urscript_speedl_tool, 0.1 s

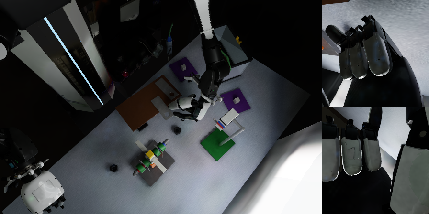R -364 728 -29, 8 99 7, -62 -1 78, 44, tips 39 102 69, 40 34 75, 23 74 8, 39 72 -5, 53 72 -17. L 52 775 285, -88 21 -43, 35 89 -28, 31, tips 30 -101 72, 31 -44 75, 19 -74 9, 32 -73 -5, 47 -73 -20. Camera 857, 0 93 36, 100 0 0

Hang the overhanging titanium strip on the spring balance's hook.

speedl(in_tool([0.000, 0.000, 0.000, 0.00, 0.00, 0.00]), a=5) # right
rq_move(120) # right
set_thumb([0.000, 0.000, 0.000]) # right
set_index([0.000, 0.000, 0.000]) # right
set_middle([0.000, 0.000, 0.000]) # right
set_ring([0.000, 0.000, 0.000]) # right
set_little([0.000, 0.000, 0.000]) # right
speedl(in_tool([0.023, -0.032, 0.082, 0.03, 0.04, 0.00]), a=5) # left
rq_move(181) # left
set_thumb([0.000, 0.000, 0.000]) # left
set_index([0.000, 0.000, 0.000]) # left
set_middle([0.000, 0.000, 0.000]) # left
set_ring([0.000, 0.000, 0.000]) # left
set_little([0.000, 0.000, 0.000]) # left
